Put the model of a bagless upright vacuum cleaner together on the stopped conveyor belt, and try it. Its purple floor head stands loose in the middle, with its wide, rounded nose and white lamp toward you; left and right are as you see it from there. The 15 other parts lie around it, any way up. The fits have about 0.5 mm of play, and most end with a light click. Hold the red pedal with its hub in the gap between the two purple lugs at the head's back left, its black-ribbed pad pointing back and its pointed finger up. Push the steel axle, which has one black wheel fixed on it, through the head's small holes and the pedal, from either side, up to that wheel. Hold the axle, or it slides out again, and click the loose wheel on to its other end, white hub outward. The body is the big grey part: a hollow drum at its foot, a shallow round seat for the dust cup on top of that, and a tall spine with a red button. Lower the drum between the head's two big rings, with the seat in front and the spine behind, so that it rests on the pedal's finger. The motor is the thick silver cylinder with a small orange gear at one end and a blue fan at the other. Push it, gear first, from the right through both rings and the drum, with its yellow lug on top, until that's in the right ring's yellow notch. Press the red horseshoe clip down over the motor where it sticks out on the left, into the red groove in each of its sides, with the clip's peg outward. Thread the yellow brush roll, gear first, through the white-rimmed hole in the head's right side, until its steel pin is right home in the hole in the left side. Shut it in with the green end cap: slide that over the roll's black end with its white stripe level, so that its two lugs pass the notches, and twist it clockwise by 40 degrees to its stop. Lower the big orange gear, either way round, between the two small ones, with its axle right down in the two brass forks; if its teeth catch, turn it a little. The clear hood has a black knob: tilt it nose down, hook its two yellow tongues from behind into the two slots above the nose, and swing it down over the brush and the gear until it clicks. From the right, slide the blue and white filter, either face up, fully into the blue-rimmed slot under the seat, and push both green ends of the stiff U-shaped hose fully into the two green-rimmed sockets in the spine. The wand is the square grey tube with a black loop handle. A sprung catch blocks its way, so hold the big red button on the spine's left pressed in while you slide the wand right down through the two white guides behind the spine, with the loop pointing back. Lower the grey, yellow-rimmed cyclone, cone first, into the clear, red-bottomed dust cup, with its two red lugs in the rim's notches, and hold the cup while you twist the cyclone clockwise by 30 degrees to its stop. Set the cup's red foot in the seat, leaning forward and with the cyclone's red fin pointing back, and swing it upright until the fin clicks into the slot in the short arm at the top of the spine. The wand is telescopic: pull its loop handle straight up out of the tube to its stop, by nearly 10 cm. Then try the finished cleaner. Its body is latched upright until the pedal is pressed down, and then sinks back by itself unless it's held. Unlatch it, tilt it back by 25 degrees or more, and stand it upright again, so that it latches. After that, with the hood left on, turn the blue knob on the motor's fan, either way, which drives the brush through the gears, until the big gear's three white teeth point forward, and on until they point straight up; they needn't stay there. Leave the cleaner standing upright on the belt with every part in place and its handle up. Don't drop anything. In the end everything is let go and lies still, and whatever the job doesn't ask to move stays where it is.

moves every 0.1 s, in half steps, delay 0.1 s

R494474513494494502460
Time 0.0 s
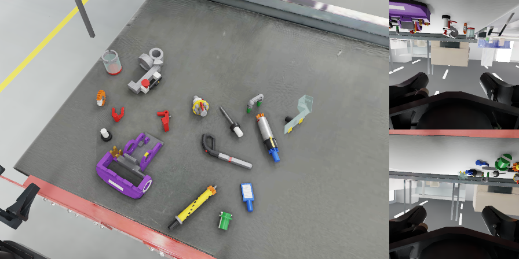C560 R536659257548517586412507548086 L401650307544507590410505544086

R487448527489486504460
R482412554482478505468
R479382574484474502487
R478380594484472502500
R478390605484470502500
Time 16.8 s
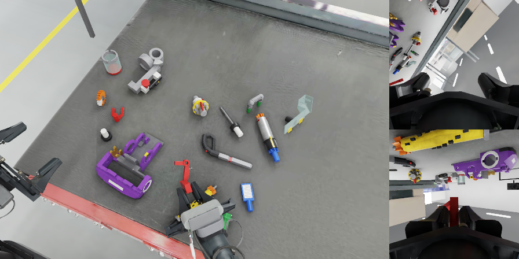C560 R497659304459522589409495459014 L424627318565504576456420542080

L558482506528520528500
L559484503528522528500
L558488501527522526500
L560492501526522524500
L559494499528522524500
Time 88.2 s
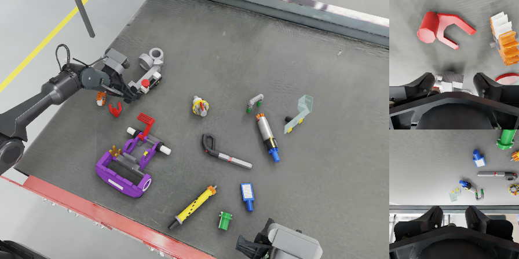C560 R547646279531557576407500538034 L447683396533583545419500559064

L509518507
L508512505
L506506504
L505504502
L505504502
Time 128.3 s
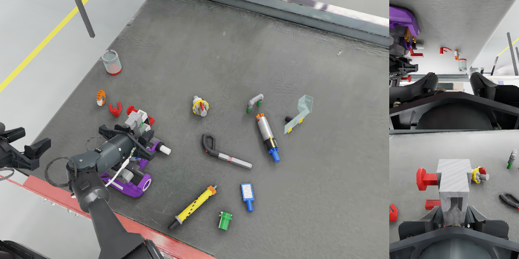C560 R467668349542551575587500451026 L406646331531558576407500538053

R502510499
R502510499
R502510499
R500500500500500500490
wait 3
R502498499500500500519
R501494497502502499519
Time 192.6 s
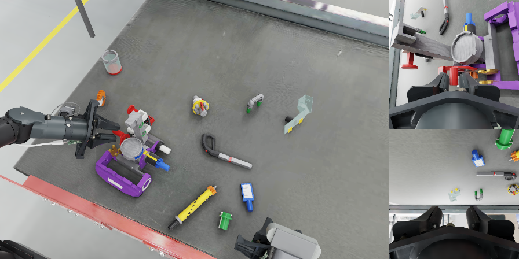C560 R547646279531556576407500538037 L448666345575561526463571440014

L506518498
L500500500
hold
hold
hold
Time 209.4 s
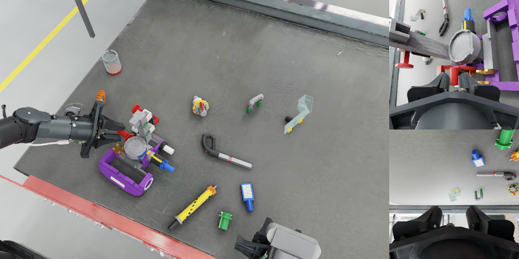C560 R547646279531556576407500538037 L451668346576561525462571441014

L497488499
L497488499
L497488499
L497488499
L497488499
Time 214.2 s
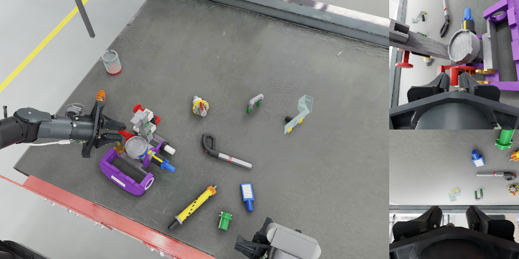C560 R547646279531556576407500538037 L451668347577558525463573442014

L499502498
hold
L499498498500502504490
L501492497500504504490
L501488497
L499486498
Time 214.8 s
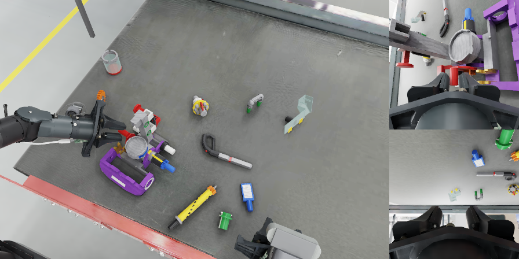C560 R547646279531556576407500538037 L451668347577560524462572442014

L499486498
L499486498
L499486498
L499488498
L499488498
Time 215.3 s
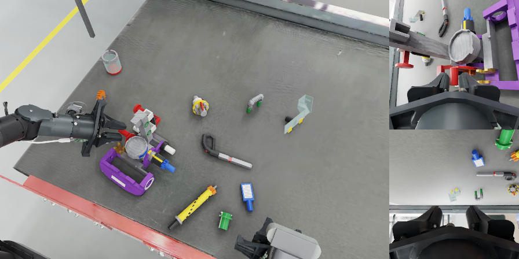C560 R547646279531556576407500538037 L451668347576561523461571442014

L499488498
L499488498
L499488498
L499490498
L500490500
L500492500
L502492499
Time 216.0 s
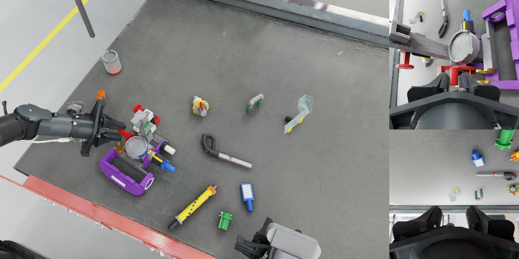C560 R547646279531556576407500538037 L451668346576561523460572443014

L502494499
L501496502
hold
hold
hold
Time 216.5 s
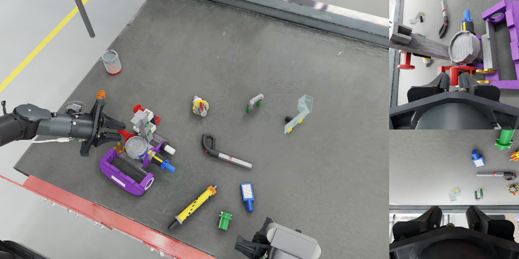C560 R547646279531556576407500538037 L451667346576561523460572443014

hold
L503502501
L503506501501498502490
L503506501
L503506501
L503506501
L503504501
L503504501
L503506501
L500504500
hold
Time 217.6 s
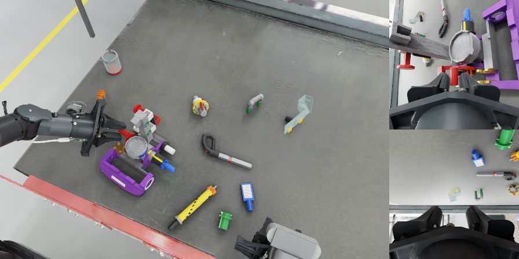C560 R547646279531556576407500538037 L451667346576561523460572443014

hold
hold
hold
L500504500
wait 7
L502502499
L502504499
hold
hold
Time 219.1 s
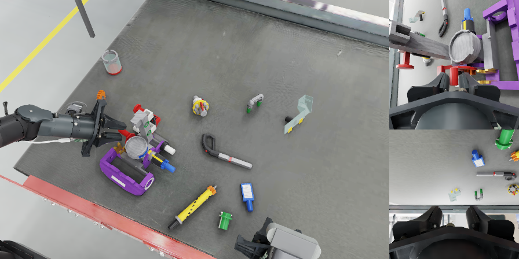C560 R547646279531556576407500538037 L451668347576561524460572442014

hold
hold
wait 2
L502506499
L502512499
L501512497
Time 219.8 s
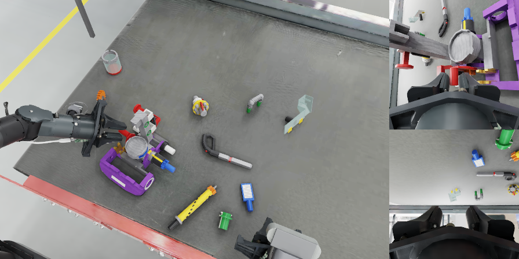C560 R547646279531556576407500538037 L452668347576561524461572443014

L501518497
L501524497
L499524498
L499528496
L499532496
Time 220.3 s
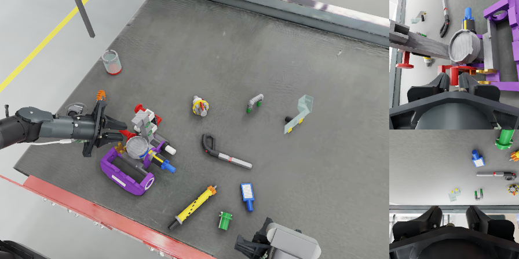C560 R547646279531556576407500538037 L452668347577559525462573444014

L500500500500500500490
L500500500
L500504500
hold
L500508500499502503490
L501512502498502505490
L501516504497504508490
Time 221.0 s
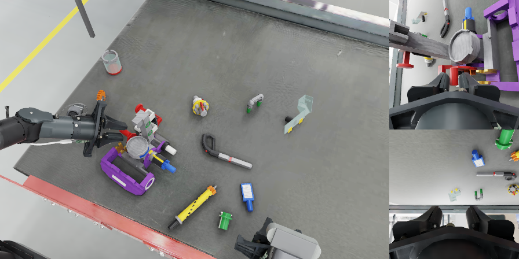C560 R547646279531556576407500538037 L452668347577559525462574444014

L502520506495504508490
L499520503495504508490
L495520498496502506490
L492520495498502505490
L490520491498502505490
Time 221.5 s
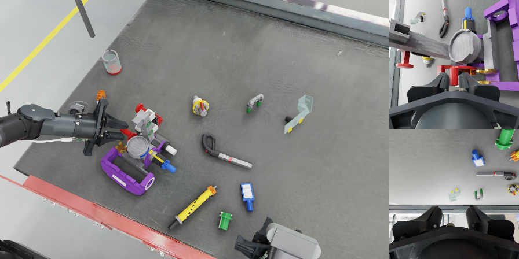C560 R547646279531556576407500538037 L453668347577560523461572443014

L489520489498502505490
L486520486498502505490
L486520486498502505490
L487520488498502505490
L491520488498502507490
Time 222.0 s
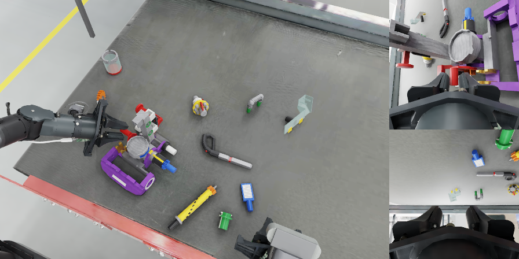C560 R547646279531556576407500538037 L452668347577560524461573443014

L494520489497502508490
L498520490496502506490
L501520491496502506490
L500520496498502505490
L499520498498502505490
L498520501498504507490
L500520504498502505490
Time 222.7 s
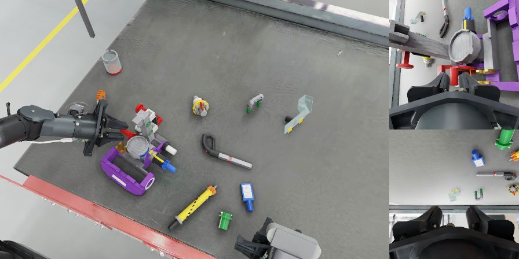C560 R547646279531556576407500538037 L453668347577560524461573444014

L495518504498502505490
L492520501498502505490
L487520501498502505490
L485520499498502505490
L486520497498502505490
L487520494498502505490
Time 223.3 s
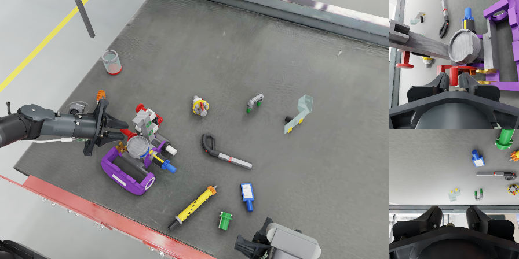C560 R547646279531556576407500538037 L453668347577560523460573444014

L490520491498502505490
L489520489496500506490
L491520493496500506490
L492520495496500506490
L492520495498502505490
L492520495498502505490
L493520494498502505490
L492520495496500506490
L492520495496500506490
L493518494498500505490
L494518496498502505490
L493518494498502505490
L494516496
L494510496
L497504497499500503490
L499498498
L500492500500500500490
L500488500
L499484498
L499484498
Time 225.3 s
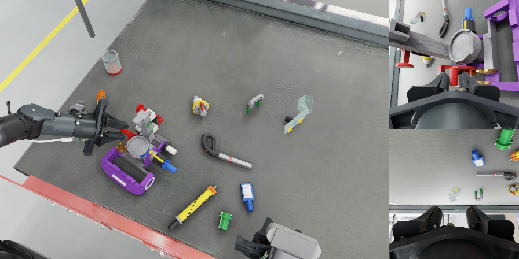C560 R547646279531556576407500538037 L453668347576560523461572443014

L499484498
L499484498
L500484500
L500486500
L502486499
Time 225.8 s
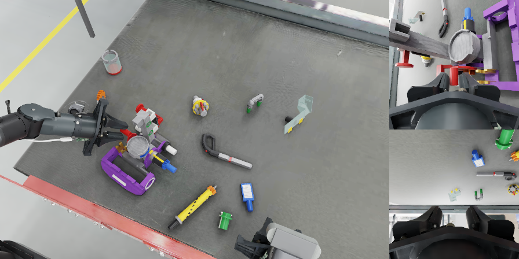C560 R547646279531556576407500538037 L452668347576561523460571442014

L502486499
L502488499
L503490501
L503492501
L503492501
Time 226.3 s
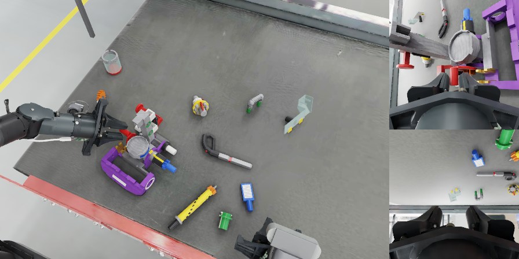C560 R547646279531556576407500538037 L452667347576561523459571443014

L503492501
L501494504
L501496504
L501496502
L501496504
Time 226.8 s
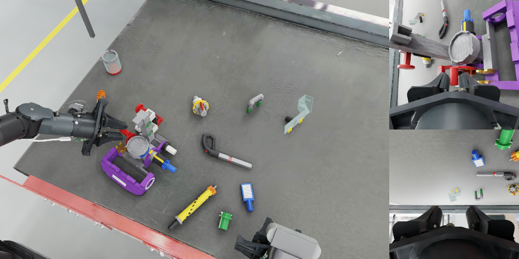C560 R547646279531556576407500538037 L452667347576561522459571443014

L501496502
L501496502
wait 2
L503504501
L503508501
L501508502
L503510501
L500510500
L500510500
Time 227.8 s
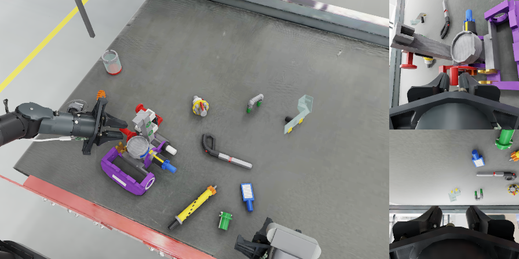C560 R547646279531556576407500538037 L452666347577560523460572443014

L500512500
L500512500
L500510500
L499510498
L499510498
L499508498
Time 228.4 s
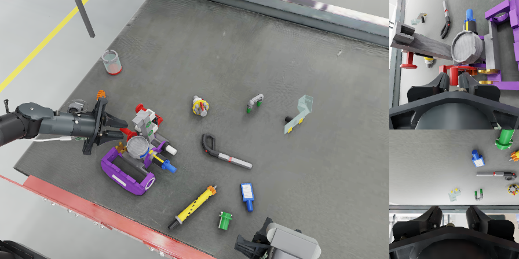C560 R547646279531556576407500538037 L453667347577560523461572443014

L499506498
L499504498
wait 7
L499508498
L499514498
L501516497500502500490
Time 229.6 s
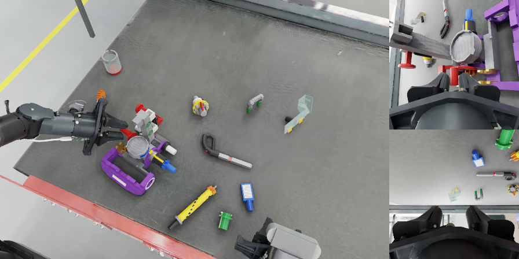C560 R547646279531556576407500538037 L453667347577560523461572443014

L501522497
L499528498
L499530498
L500500500500500500490
hold
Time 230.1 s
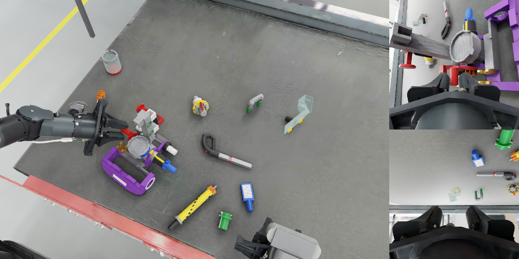C560 R547646279531556576407500538037 L453667347578558524462574445014

hold
hold
L500494500499502503490
L501484502497504503490
L501486502497504503490
L501488502
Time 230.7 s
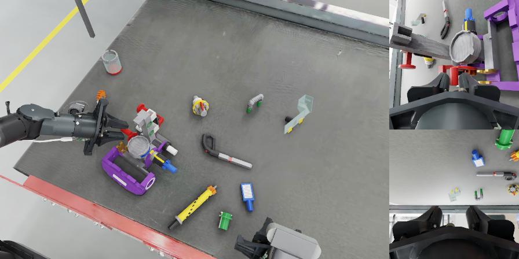C560 R547646279531556576407500538037 L453667347577560523460573445014

L501488502
L501490502
L501490502
L499490503
L501490502
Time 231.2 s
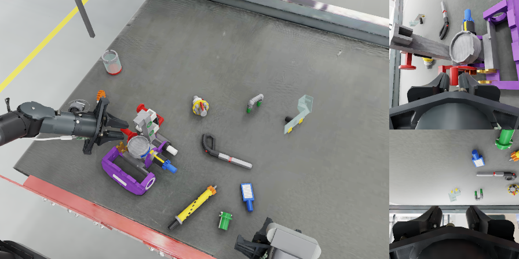C560 R547646279531556576407500538037 L453667347576561522458572445014

L501492502
L501494502
L501494502
L501496502
L501496502
L501496502
L501496502
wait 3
L501504502
L501508504
L501508502
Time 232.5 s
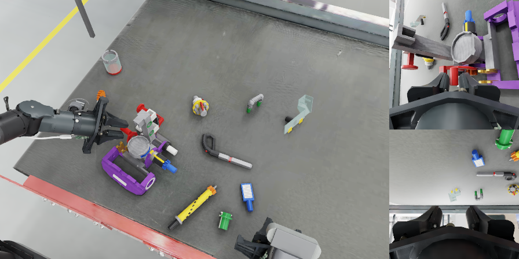C560 R547646279531556576407500538037 L453666347577560521459572444014

L501508502
L500508500
L500508500
L500508500
L500508500
L500508500
L500506500
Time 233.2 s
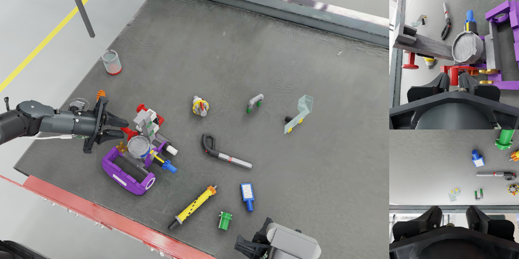C560 R547646279531556576407500538037 L453666348577560522460573444014

L500506500
L500504500
hold
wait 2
R485506512497490499504 L497496499
R471512524496480500500 L497492499
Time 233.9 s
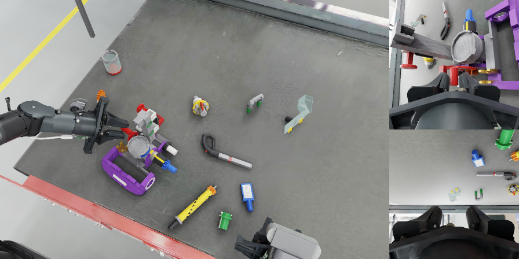C560 R547646279531557576407500537037 L453667348577560521459572444014

R450520538494468500500 L497486499498500501490
R437524548494460502500 L496482500
R430526552493454503500 L498482501
R426524554493452505500 L498482501
R424522553493452505500 L498484501
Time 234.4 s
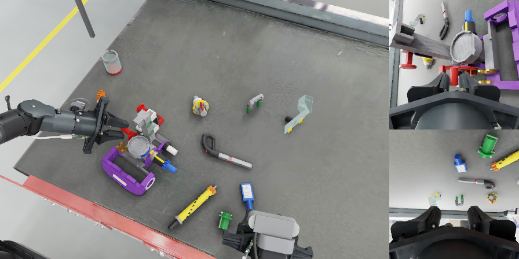C560 R538651287513561578401501516040 L453667347577561521459571443014

R419522550493452505500 L498484501
R416518549496450506500 L498484501
R413518546496448506500 L498484501
R408516546495448508500 L498486501
R405514543495446508500 L498490501
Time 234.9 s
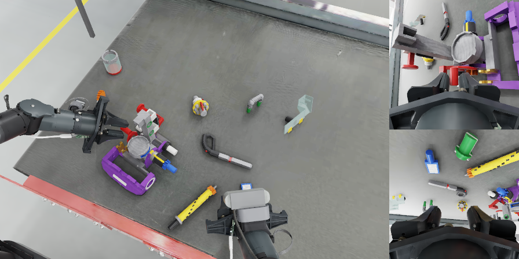C560 R525657298489565575401500485040 L453665347577561521458572444014

R405512543495446510500 L499494503
R404510541495446510500
R403506539495446510500
R402504535495446510500
R403502531495446510500
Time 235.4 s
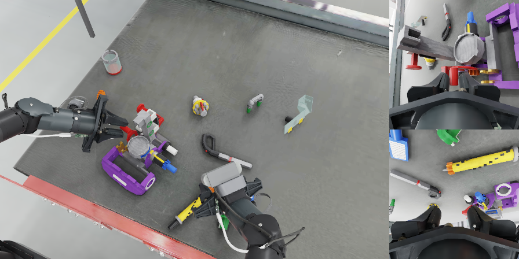C560 R512662310466568565410498455040 L453664347577560521459572444014

R402500529496446512500
R407496525496448512500
R409492520495448510500
R415488513495452510500
R419486507495454510500
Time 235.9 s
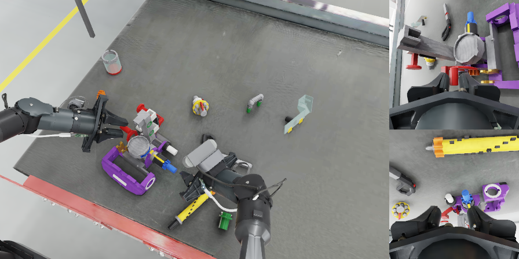C560 R498668321447570548428494430040 L453664347577560521459572444014

R425488501495462510500
R432488496497468510500
R446482486499476509500
R451480482499482509500
R452478482500484511500
